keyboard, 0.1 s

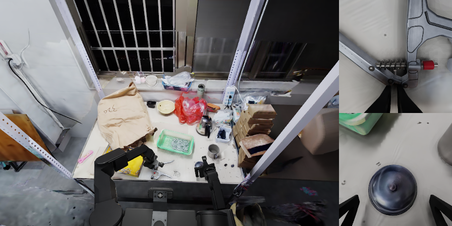R 216 1186 537, -15 75 65, 97 0 23, 98. L -144 1212 560, 10 99 -4, -42 1 -91, 8. Camera 1225, -1 74 67, 100 2 0

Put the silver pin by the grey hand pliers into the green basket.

R> z2 L> s1 x8
